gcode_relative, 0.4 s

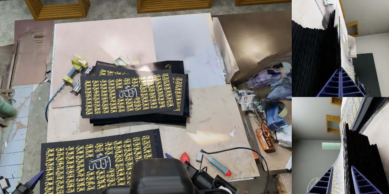R 223 -99 148, 72 68 -13, -2 -17 -99, 36. L 174 473 156, 83 -53 -18, 6 -24 97, 3. Camera 71 14 1201, 40 -2 -92, -4 -100 0

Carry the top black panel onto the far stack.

T1 G91 G1 X-0.1 Y0.3 Z-0.9 A0.3 B0.0 C0.1 S36.1
T2 G91 G1 X1.7 Y-23.5 Z30.5 A2.7 B0.8 C0.2 S0.0
